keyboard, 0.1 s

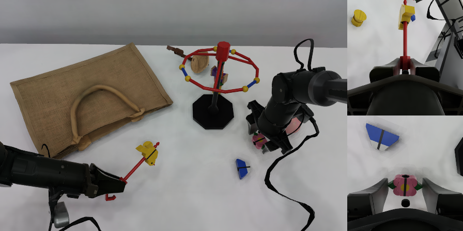R 207 652 343, -6 100 2, -45 -4 89, 53. L -134 591 206, 83 56 2, 47 -67 -58, 18. Camera 698, -2 84 54, 100 2 0

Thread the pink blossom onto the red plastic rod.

R> a10 r8 s11 i4 q2 j1 x40 L> x18
